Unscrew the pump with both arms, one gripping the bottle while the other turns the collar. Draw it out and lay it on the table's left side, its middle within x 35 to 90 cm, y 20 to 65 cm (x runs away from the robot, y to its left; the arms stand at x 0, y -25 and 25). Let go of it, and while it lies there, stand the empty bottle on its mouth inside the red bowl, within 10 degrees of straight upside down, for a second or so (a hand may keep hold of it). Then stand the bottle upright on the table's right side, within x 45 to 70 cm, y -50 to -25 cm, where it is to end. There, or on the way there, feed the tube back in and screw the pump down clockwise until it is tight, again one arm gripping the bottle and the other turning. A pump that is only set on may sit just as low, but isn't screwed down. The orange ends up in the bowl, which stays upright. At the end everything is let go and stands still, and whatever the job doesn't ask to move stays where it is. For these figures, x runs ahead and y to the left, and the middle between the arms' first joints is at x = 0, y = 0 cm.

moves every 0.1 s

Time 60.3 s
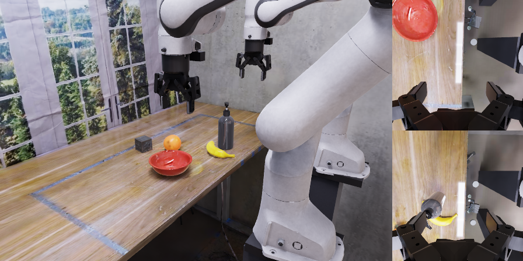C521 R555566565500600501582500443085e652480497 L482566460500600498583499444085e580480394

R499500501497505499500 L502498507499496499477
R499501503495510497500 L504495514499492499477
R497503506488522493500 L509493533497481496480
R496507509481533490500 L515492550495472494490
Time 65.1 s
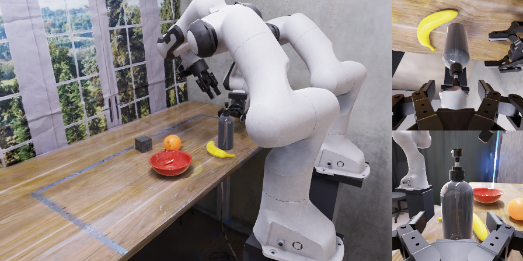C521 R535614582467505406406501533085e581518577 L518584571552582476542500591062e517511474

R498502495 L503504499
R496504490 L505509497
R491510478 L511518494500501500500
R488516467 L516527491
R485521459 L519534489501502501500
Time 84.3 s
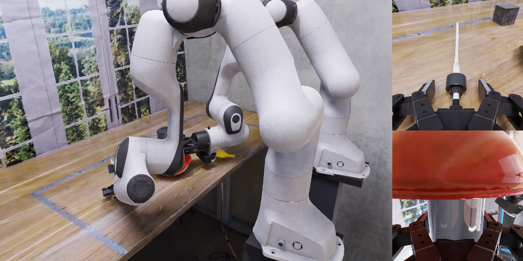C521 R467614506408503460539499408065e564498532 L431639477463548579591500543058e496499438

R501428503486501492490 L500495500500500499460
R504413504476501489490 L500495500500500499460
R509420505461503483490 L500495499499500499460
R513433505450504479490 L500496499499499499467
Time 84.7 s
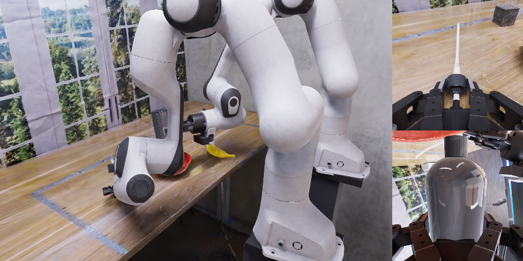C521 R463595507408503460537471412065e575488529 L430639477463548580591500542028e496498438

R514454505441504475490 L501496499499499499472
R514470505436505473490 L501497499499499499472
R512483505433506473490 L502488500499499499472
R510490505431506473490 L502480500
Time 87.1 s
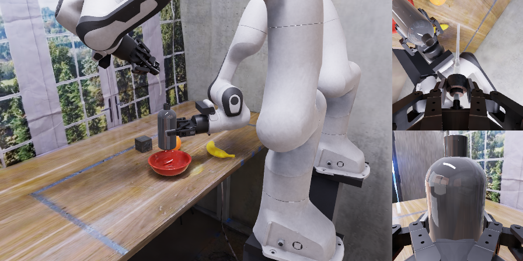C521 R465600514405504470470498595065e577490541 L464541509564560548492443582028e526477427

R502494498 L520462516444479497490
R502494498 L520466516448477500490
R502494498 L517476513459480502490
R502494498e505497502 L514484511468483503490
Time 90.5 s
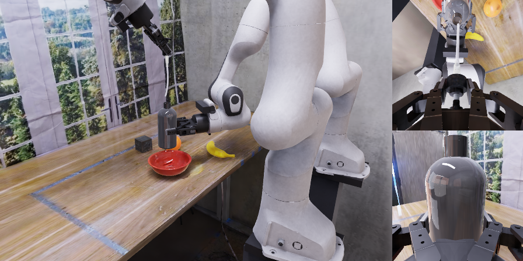C521 R466599514405504470470501595065e578490542 L472531516556581520466501594028e529477431

L502507501499502499490
R501498500 L501513501499502499490
R501498500 L501517501
L499524500
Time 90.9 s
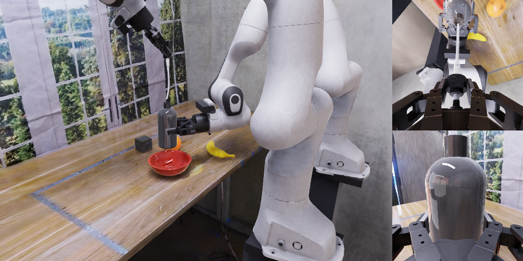C521 R466599514405504470470501595065e578490542 L473534516557580518467503594028e528478432

L498529499
L496536498
L495541498502502501490
L495544498503502501490
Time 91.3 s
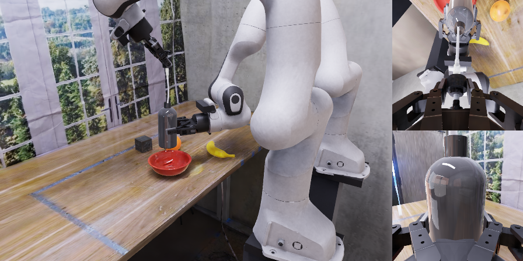C521 R466599514405504470470501595065e578490542 L472542516558580516467505594028e527478433

L495545498503502501490
L496541498503501502490
L497537498503501502490
L499527498503501502490
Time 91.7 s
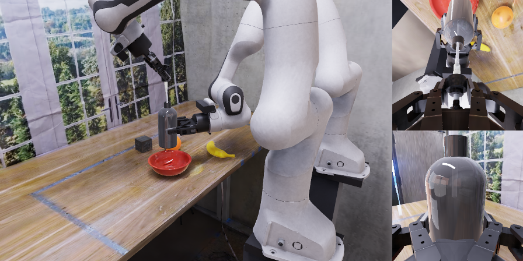C521 R466599514405504470470501595065e578490542 L470554516558580516467505594028e525479435

L500520498503501502490
L500513498503501502490
L500508499503501502490
L500506499503501502490
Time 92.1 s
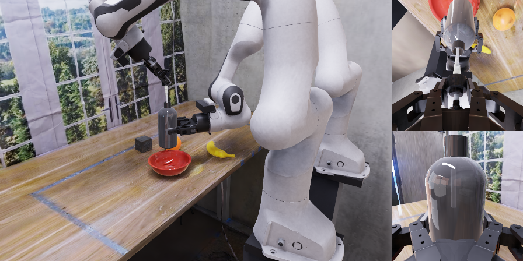C521 R466599514405504470470501595065e578490542 L470556515559580516467506594028e525480435

L500505499503501502490
L500505499503501502490
L500505499503501502490
L500505499503501502490
L501504499503501502490
L502502499
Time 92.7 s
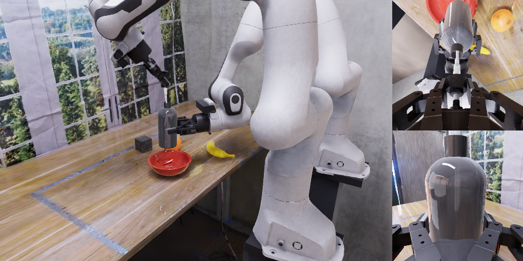C521 R466599514405504470470501595065e578490542 L470558516558580516468503595028e525480435

L503499498
L503497499
L503497499
L503497499
L503497499
L503497499
L503498499
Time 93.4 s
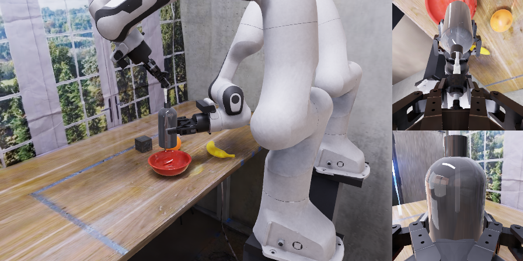C521 R466599514405504470470501595065e578490542 L470558515557580517468503595028e525479435

L503499499
L503502499501500499490
L503506500
L503511501501501498490
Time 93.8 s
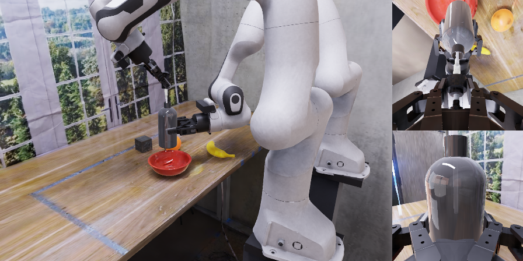C521 R466599514405504470470501595065e578490542 L470559515557580517469502595028e526479434

L503514502
L502517503
L501520504
L500522504
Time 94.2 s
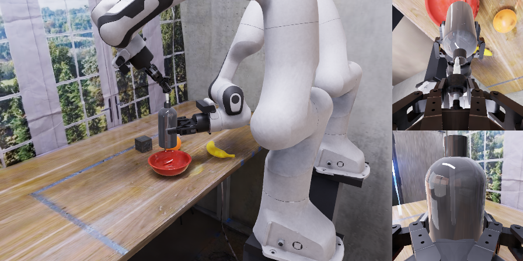C521 R466599514405504470470501595065e578490542 L471563514558580517470502595028e526479435

L499524505
L499524505
L499523505
L499521505
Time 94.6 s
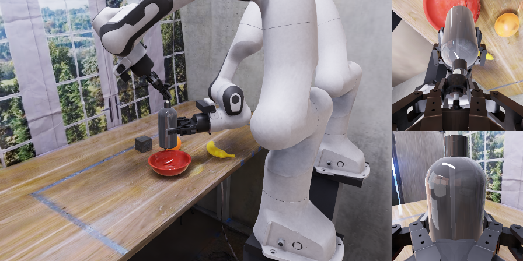C521 R466599513405504470470501595065e578490542 L471570514557580516470502595028e525480436

L499520505
L499518505501499497490
L500517505
R498497501 L499516505
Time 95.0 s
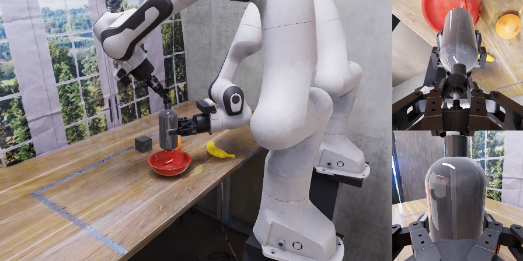C521 R467600513405505469469501595065e578490542 L471573514558580517470502595028e524480436

R497496501 L499516505
R496495501 L498515505
R496495500 L498515504
R496495500 L498515504
R496495500 L498515504
R496495500 L498515504
R496495500 L498515504
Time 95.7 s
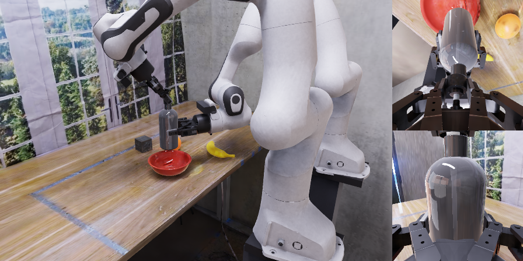C521 R466600513405505469469501595065e578490542 L471574515558580517469502595028e524480436

R496494500 L498514504
R498498502 L499509502
L500503502
R499497501 L500502502
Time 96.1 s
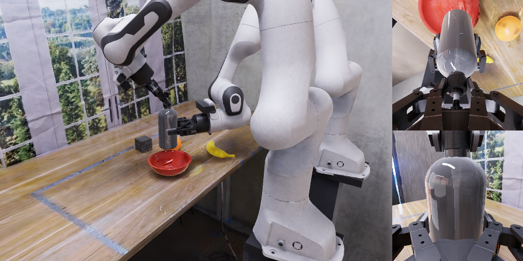C521 R466599513405504469469501595065e578490542 L471576515558579518469502595029e523481437

R499497501 L500502502
R499497501 L500502502
R499497501 L500502502
R499497501 L500502501
R499497501 L500502501
R499497501 L500502501
R499497501 L500502501
R499497501 L500502501
R499497501 L500502501
R499497501 L500503501500503500490
R499497501 L501504501500506500490
R499498501 L501506500499513501490
R500498500 L501508499498520501490
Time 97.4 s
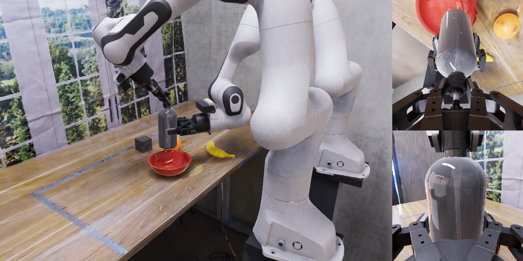C521 R466599514405504470470501595065e578490542 L471576515559579516474499597029e522482438

L501509498497529501490
L501509497497535501490
L501508497497539500490
L501507497497540500490
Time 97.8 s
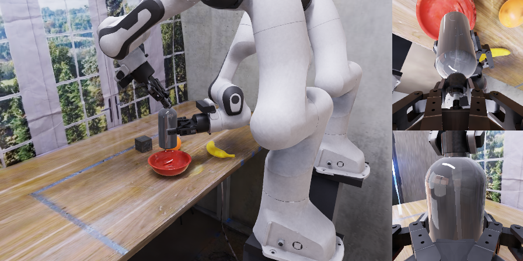C521 R466599514405504470470501595065e578490542 L471577515559581498506498600029e519485443

L500506497497541500490
L499505497497542500490
L499504497497542500490
L498504497497542499490
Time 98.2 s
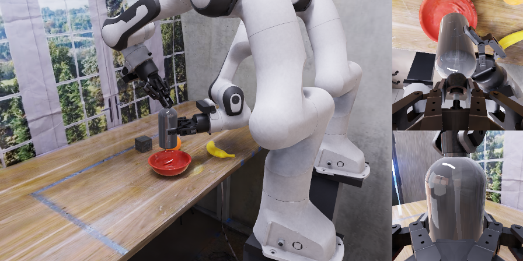C521 R466599514405503470470500595065e578490542 L471576515552582475545499590029e517489449

L498503496497542499490
L497503496497542499490
L496503496497542499490
L496503495497542499490
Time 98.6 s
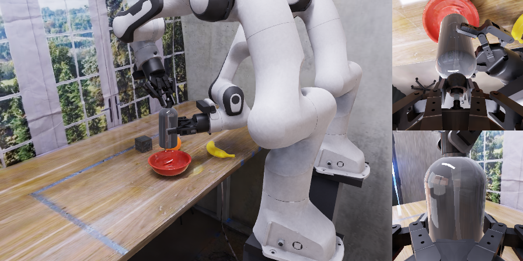C521 R466599514405503470470500595065e578490542 L471576515537582456576500565029e518491454

L495503495497542499490
L495503495498541499490
L495503495498538499490
L495503494499535500490
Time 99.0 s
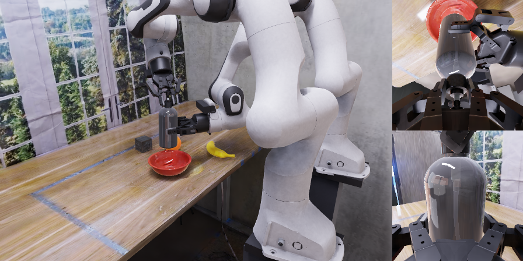C521 R466599514405503471471500596065e578490542 L471576515519581444595500532029e521491456

L496503494500528500490
R500500498 L496502494501522500490
R500499498 L496502494501515501490
R500500498 L496502495501510501490
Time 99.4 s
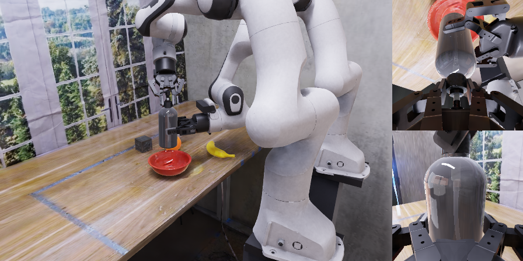C521 R466599514404504471471501596065e578490542 L471576515508580441599500514029e523490456

R500500497 L496502495501506501490
R500500497 L496502495501504501490
R500500497 L496502496501504501490
R500500498 L496502496501504501490
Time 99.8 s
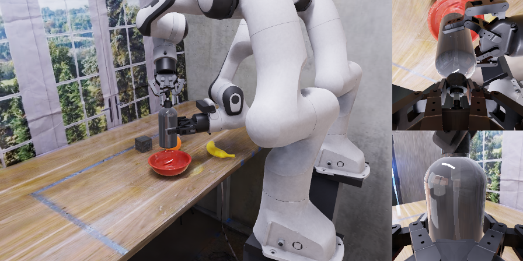C521 R466599514404504471471501596065e578490542 L471576514508580441599500512028e523489455

R500500498 L496503496501504501490
R500500498 L497503496501503501490
R500500498 L497502496501503501490
R500500498 L497502496501503501490
R500500498 L497502496501503501490
R500500498 L497502496501503501490
R500500498 L497502496501503501490
R500500498 L497502496501503501540
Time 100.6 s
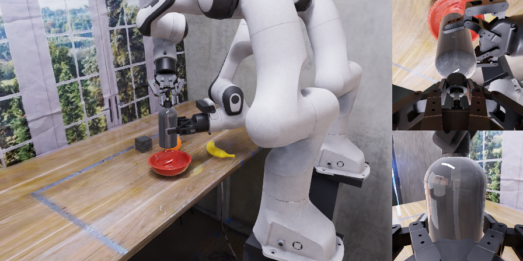C521 R466599514405504471471501596065e578490542 L470576514507580441599499512028e523489455

R500500498 L497502496501503501540
L497502496501503501540
R502502499 L497501497501502502540
R504505498 L496499499501501503539
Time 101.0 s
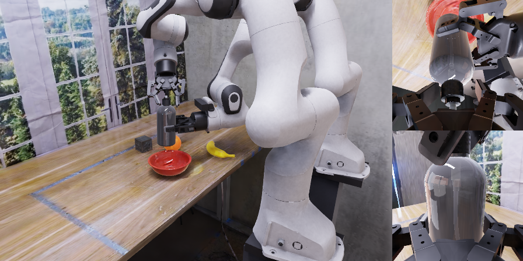C521 R464596514405502470470501595065e579489541 L471578514507580441600498509060e523489455

R506508497 L496496499501500503530
R507511499 L496493499501500503521
R507514501 L496491498501500503512
R508516503 L496490498
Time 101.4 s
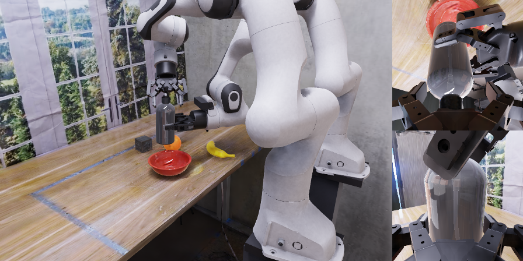C521 R464594513405501469469500595065e579489540 L471580514507581441600498509085e523489455

R508518504500502497490 L496489497
R509519503500502497490 L496488497
R509519503500502497490 L496488497
R509519503500502497490 L496488497
R509519504500502497490 L496488497
R509519504500502497490 L497488497
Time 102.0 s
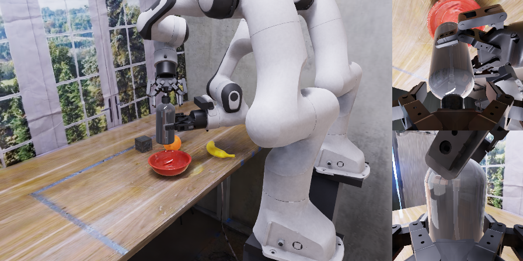C521 R464594512405501468468500595065e579488540 L470579514506581441600499508085e524489455

R508518504500502497490 L498490497
R507517504500502498490 L499493497
R506517505500502498490 L500496497
R506517505500502498490 L500498497
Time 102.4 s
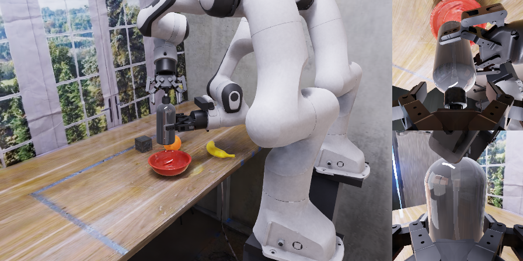C521 R464594512405502468468500595065e579488540 L470577514505582442600500508085e524488454

R506517505500502498490 L501499497
R506517505500502498490 L500493501
R506517505 L500488505
R505515504 L500477517500497501500
R503511503 L500467527502495503500
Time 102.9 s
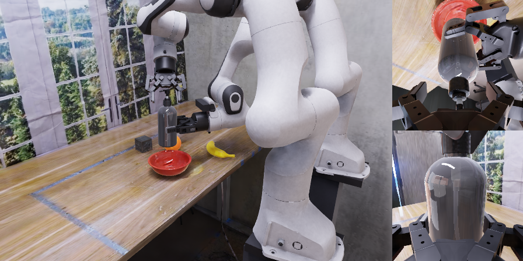C521 R466598513405503469469502595065e579489541 L469574516504582443600501509085e524488454

R505505508 L501472542508488507500
R509500513 L502483554514480511500
R520498529502501503490 L505511561522469513500
R530496543502500505490 L505536564528461515500
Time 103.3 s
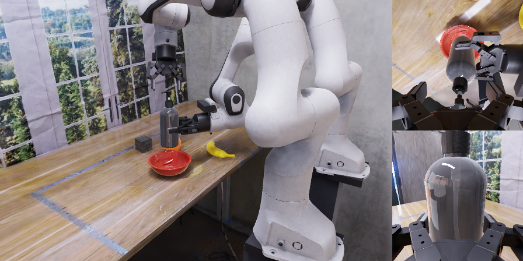C521 R468599517405503470470501595065e579490543 L468569530501591459596511527085e525488455

R543496561502500506490 L505558560529456513500
R552496572502500507490 L506570553528454511500
R557499576501499506490 L507575543524457507500
R558500576501498505490 L508575538521461504500
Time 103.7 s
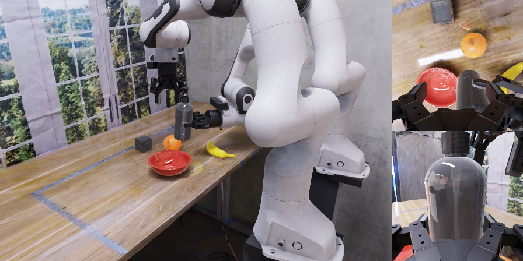C521 R482600539405498469469496595065e585490551 L468589547500599488575508565085e524489455

R556504574501496502490 L507570531515470502500
R553507572500495501490 L506565527510477500500
R550512571499494499490 L505553521506484499500
R547516571499493497490 L503544517503489499500
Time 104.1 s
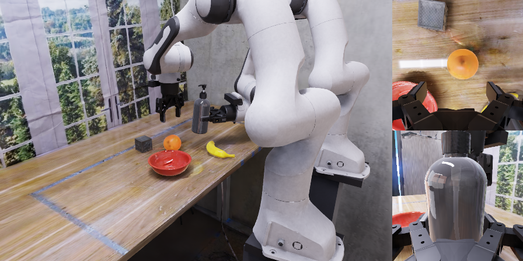C521 R499603562407499465465495593065e592491559 L469607553499600499561501579085e522493459

R543521570498493496490 L501531513502492499500
R540524569497493496490 L501521510501494499500
R534526562497495497490 L500512508501495499500
R530527556497495497490 L500507507500495499500
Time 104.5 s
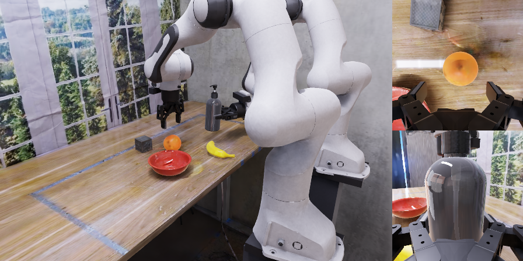C521 R513609582408503460460498592065e596496568 L469613554499600500560501580085e521495462

R523527546497496498490 L500505507500496499500
R519526539498497500490 L501504507500496499500
R513524531 L501504507500496499500
R510523526 L501504507500496499500
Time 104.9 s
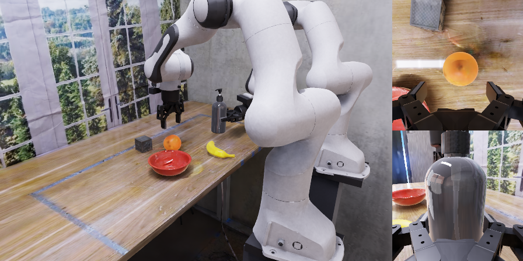C521 R520616592409505458458500591065e597503575 L469613554499600500560501580085e521495462

R507521520 L501504507500496499500
R504518517 L500504507500496499500
R502515513 L500504507500496499500
R501512511 L500504506
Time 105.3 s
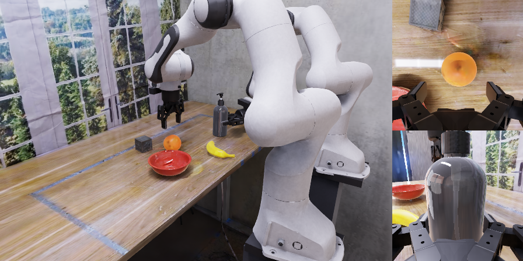C521 R522622595409505458458501591065e597508579 L470613555499600500558500582085e521496462

R501508508 L499503504
R501505507 L499503503
R501502507 L499502503
R500500507 L499502503
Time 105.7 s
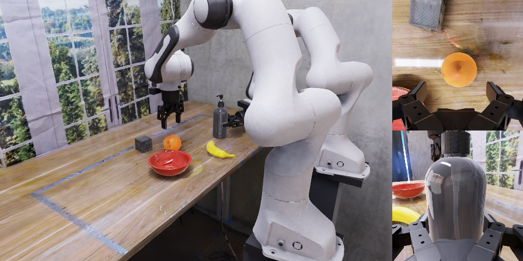C521 R522624596410504458458502591065e596510581 L470614555499600500557500582085e521496463

R500500506 L500502504
R500500506 L500502504
R501500506 L500502503
R501500506 L500503503
R501499506 L499503503
R501499506 L499503503
R501499506 L499502503
R501499506 L500502503
R500499506 L500502504
R500500505 L500502503
R500500503 L500502503
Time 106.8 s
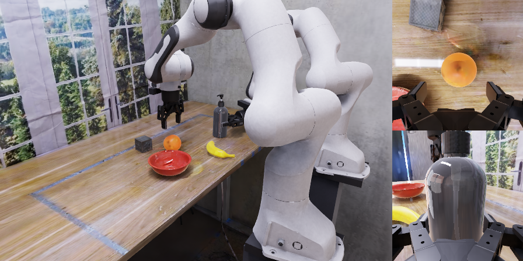C521 R522624597410504457457501590065e596511581 L470614555499600500557500582085e521496463

L500502503
L500502503
L500502503
L500502503
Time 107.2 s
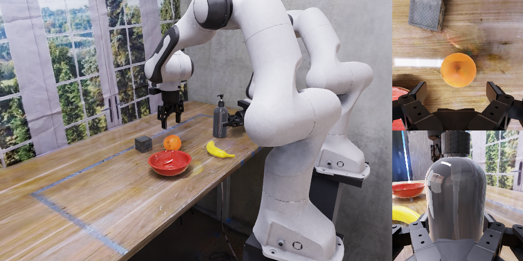C521 R522624597410504457457501590065e597511581 L470614556500600500557500582085e521496463

L499502502
hold
hold
hold
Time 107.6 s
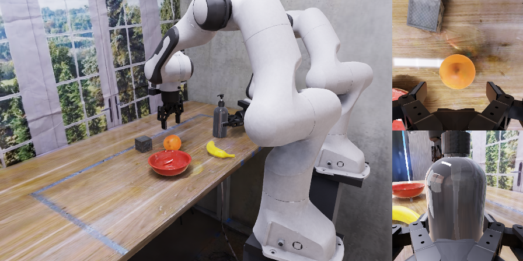C521 R522624598410503457457500590065e597511581 L469614556500600500556500583085e521497464

hold
hold
L501499499
hold
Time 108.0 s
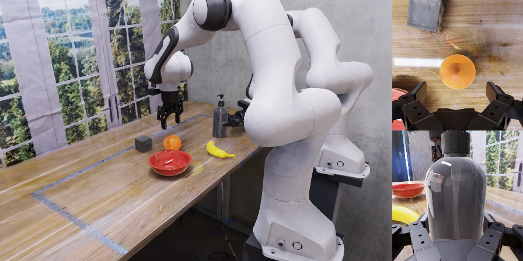C521 R522624597410503457457500590065e597511582 L469614556500600500556500583085e521497464

R500500500500500499520 L501504499
R500500500500500499520 L501510500
R500500500500500499520 L501522501
R500500500500500499514 L500532502
